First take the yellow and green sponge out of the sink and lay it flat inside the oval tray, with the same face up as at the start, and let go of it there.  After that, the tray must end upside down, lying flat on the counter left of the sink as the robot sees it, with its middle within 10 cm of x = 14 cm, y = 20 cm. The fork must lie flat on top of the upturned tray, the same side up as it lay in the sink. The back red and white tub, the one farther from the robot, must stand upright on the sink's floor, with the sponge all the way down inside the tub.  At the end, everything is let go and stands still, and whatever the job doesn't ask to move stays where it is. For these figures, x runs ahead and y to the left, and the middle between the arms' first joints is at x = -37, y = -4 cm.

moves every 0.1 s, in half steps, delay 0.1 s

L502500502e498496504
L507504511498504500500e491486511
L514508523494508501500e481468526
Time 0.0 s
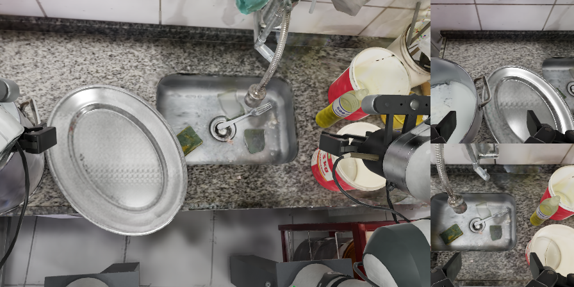C573 R586647297498589545600500505089e619594150 L439643290497588548600501505089e467596141

L526516539490514501500e469446547
L540522560488520503500e457424572
L553526579484526502500e448404599
L565536597480530502500e443390627
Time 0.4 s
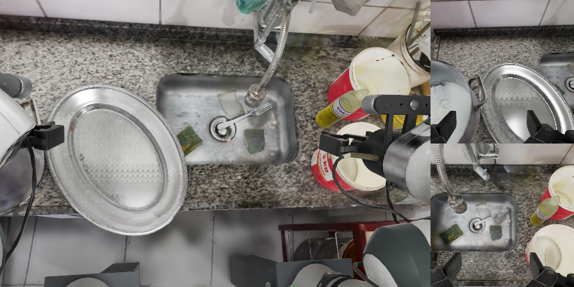C573 R586647297498589545600500505089e619594150 L442646293498589545600502500089e464592145

L576548610478534504500e444384657
L589564619473538505500e450386684
L600582624473540505500e460394707
L612600625471542507500e474408725
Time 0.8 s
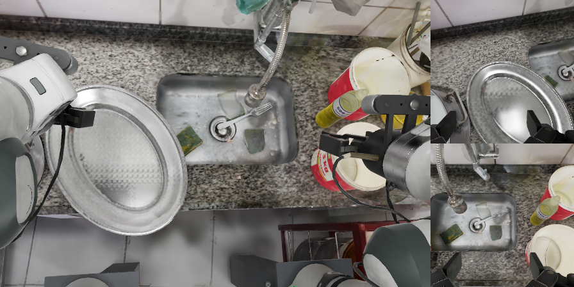C573 R586647297498589545600500505089e619594150 L453654304503593536599503484089e457579161

L625618623471544507500e491428738
L636634614471544507500e508450746
L643650604471544507500e526472746
L646662589473544507500e543496741
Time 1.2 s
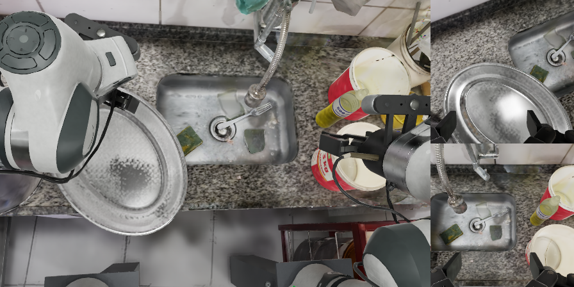C573 R586647297498589545600500505089e619594150 L471671317506597522593503463089e455569190

L647672575475544508500e558518729
L645676558475542508500e568538714
L639676542477540506500e574554692
L628670529479538506500e578564670
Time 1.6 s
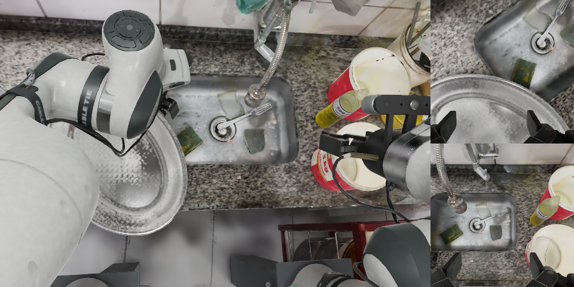C573 R586647297498589545600500505089e619594150 L492696323504600507583500444089e462570219

L613660517483534506500e580570644
L594642509485530505500e575570618
L576620507489524505500e565564593
L558592508492520503500e552554569
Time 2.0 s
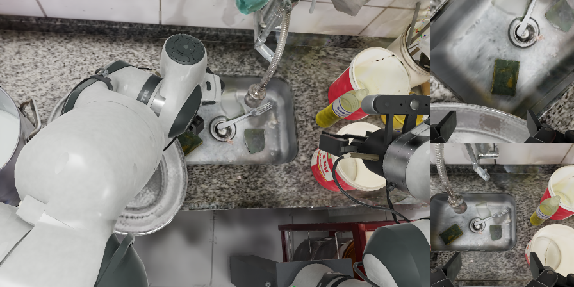C573 R586647297498589545600500505089e619594150 L508720322501600497573497432089e472578239

L539560512496514502500e538540546
L523530516500510500500e522524526
L512508519502506500500
L506496519
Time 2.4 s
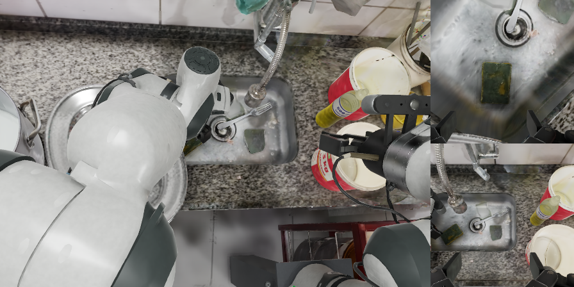C573 R586647297498589545600500505089e619594150 L514731321500600493569495428089e477584247

L504494517
L503494514
L503496512
L503498510
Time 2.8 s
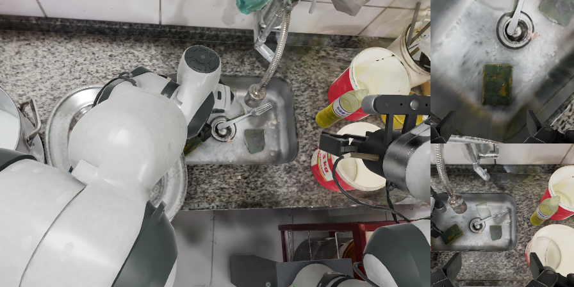C573 R586647297498589545600500505089e619594150 L514730322500600494569496427089e477584247

L503500506
hold
hold
hold
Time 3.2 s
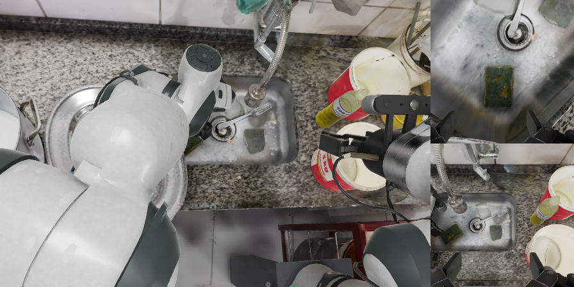C573 R586647297498589545600500505089e619594150 L515730323500600494568496426089e478584247

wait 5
L502504498
L502508498
L506530497498500502500
L510548497498502504500
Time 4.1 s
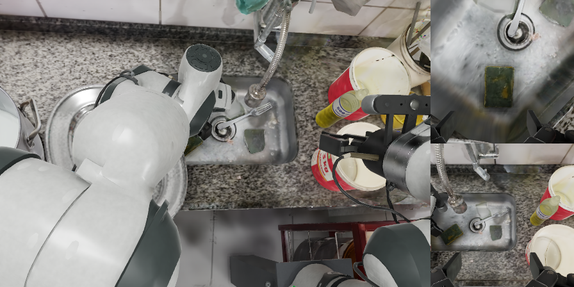C573 R586647297498589545600500505089e619594150 L514731323499600494568496426089e478585248

L514574497499502506500
L516592500501502506500
L514580503503502506500
L512584505505502507500
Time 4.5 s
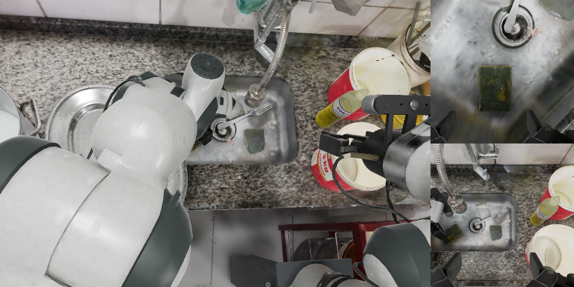C573 R586647297498589545600500505089e619594150 L516740321497600492566496425089e482589252

L509578509505500507500
L509570509506498505500
L507564509506498505500
L505556509506498505500
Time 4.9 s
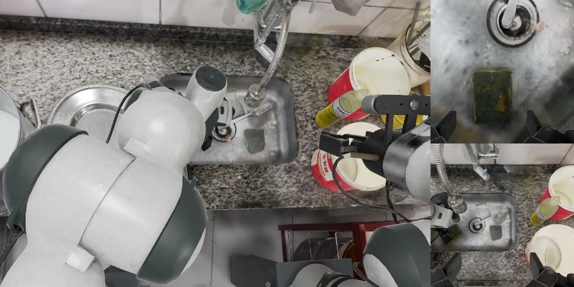C573 R586647297498589545600500505089e619594150 L517751320495600492564497424089e486596257

L505548509506496503500
L505540509506496503500
L505532509506496503500
L503524508506496503500
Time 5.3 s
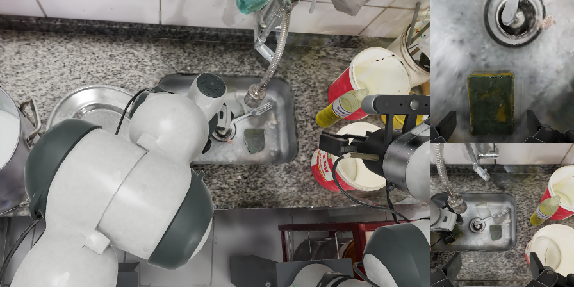C573 R586647297498589545600500505089e619594150 L517758320494600492564498423089e489601260

L503522508506496503500
L503520506506496501500
L503520506504496500500
L504520504504496500500
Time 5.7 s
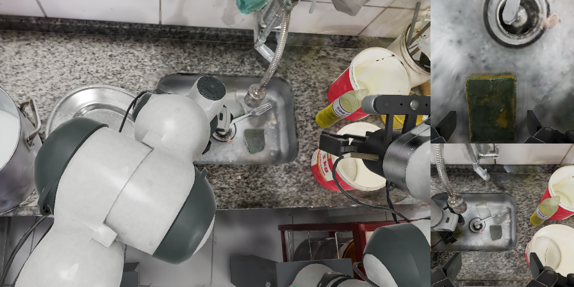C573 R586647297498589545600500505089e619594150 L517761321493600493564499423089e490603261

L503514506504496500500
L503510506504496500500
L503504506504496500500
L504502504504496500500
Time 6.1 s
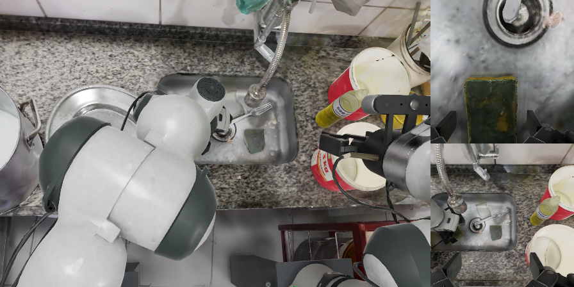C573 R586647297498589545600500505089e619594150 L517763321493599492564499423089e490605262

L504502504504496500500
L504502504504496500500
L504502502
hold
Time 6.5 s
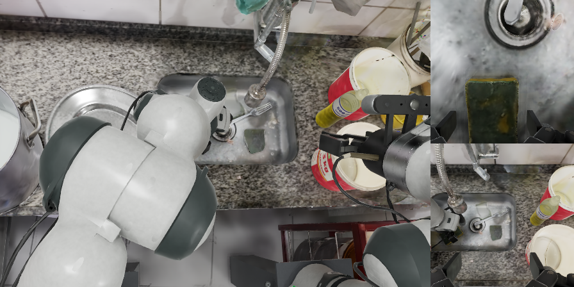C573 R586647297498589545600500505089e619594150 L517763321493600493564500423089e490605262

hold
hold
hold
hold
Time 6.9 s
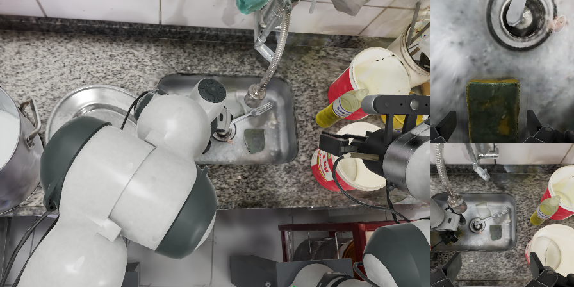C573 R586647297498589545600500505089e619594150 L518763322493600494565500424089e490605262

hold
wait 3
L496508498
L496520498
L494530497
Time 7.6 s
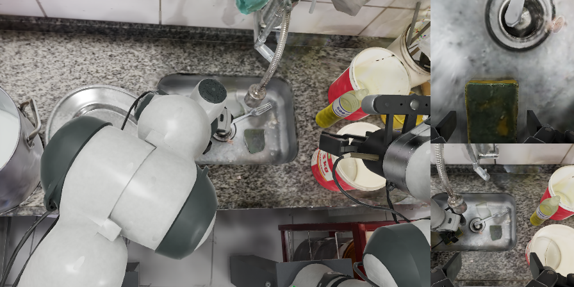C573 R586647297498589545600500505089e619594150 L518764321493600494565500424089e490605262

L494534497
L494534499
L496530502
L497520506
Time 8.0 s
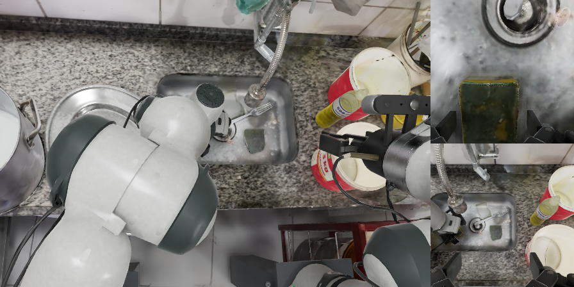C573 R586647297498589545600500505089e619594150 L517768320493600494565500424089e491608263

L499516508
L499516508
L499518508
L499520508
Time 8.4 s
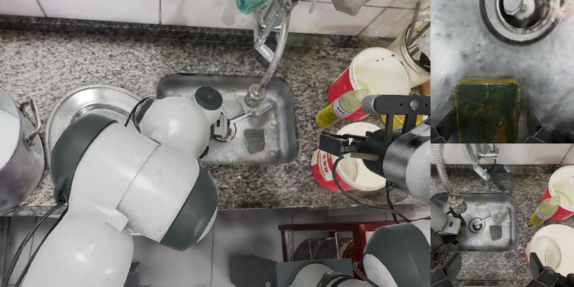C573 R586647297498589545600500505089e619594150 L517770319493600494565500424089e492609264

L499516510
L501510510
L501506510
L501502510
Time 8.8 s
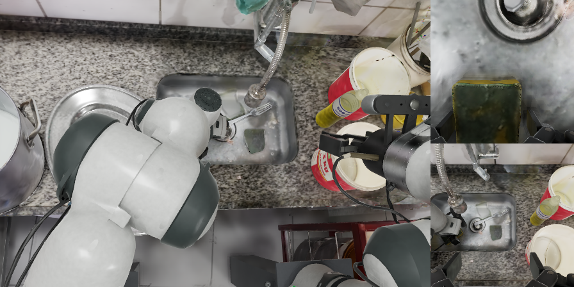C573 R586647297498589545600500505089e619594150 L517772319493600494565500424089e492611265

L501502510
L501502508
L499502506
L500504504
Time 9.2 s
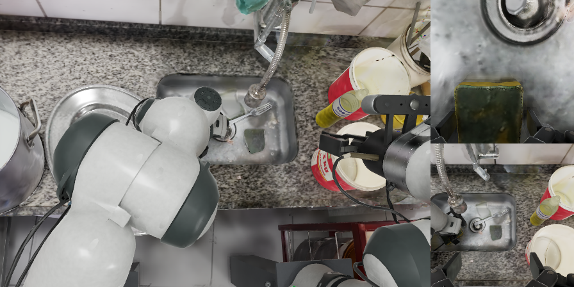C573 R586647297498589545600500505089e619594150 L517772320493600494565500424089e492611265

hold
hold
hold
hold
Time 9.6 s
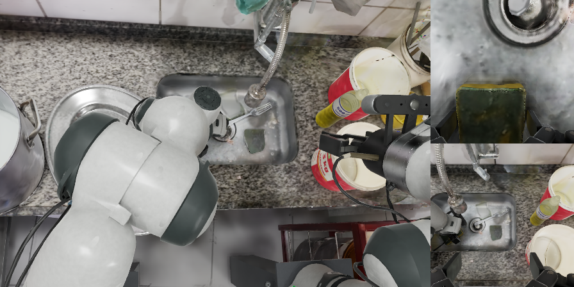C573 R586647297498589545600500505089e619594150 L517773321493600494565500424089e492611265

hold
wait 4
L498498498498502500460
L498498498498502500460
L498496498500502500460
